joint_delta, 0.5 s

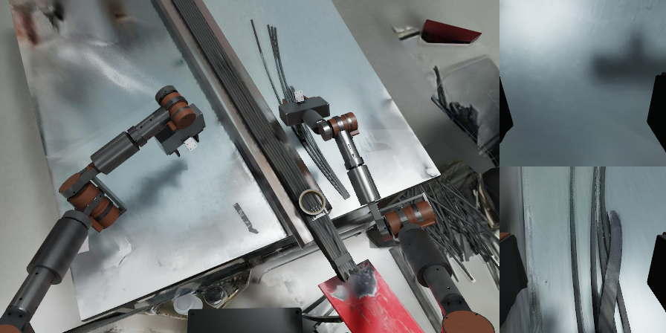R joints -44 80 75 -55 16 48 6, 788 -185 127, 74 21 -64, 25 -97 -2, 59. L joints -154 -89 143 -56 -49 99 86, 597 168 198, 0 -1 -100, -64 77 -1, 66. Camera 72 -30 1315, 37 0 -93, -2 -100 -1

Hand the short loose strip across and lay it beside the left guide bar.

R512491503518529497469501 L500500500500500500500499
